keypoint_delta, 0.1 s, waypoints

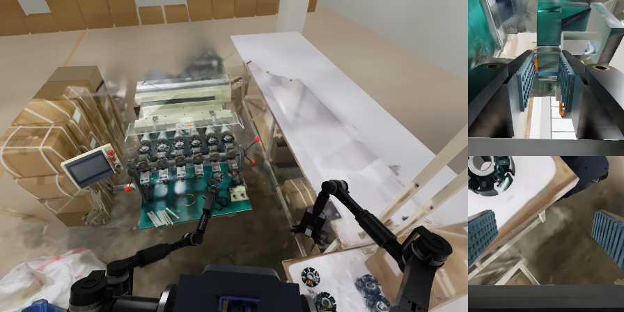R 347 1125 445, -20 91 -37, -88 0 47, 84. L -85 1106 808, 23 0 97, 0 -100 0, 21. Camera 1297, 1 73 68, 100 -1 0

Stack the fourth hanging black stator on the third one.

R470482525513500501499500493 L500500500500520500500479500
